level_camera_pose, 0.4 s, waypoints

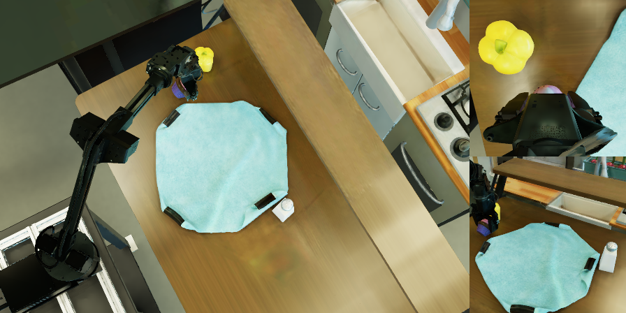R -105 1292 525, 0 100 2, 45 2 -89, 50. Camera 1322, 0 96 27, 100 0 0
R474823381500600502545502411050

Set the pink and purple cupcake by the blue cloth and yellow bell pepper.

R471823383500600503547502412031
